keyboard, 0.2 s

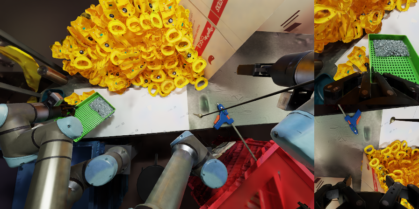R 302 381 194, 0 88 47, -100 -1 1, 88. L -439 638 118, 12 95 28, 73 11 -68, 4. Camera 810, -2 98 20, 100 2 0

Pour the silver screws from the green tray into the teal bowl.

L> a36 r16 s3 k1 q8 j5 x4
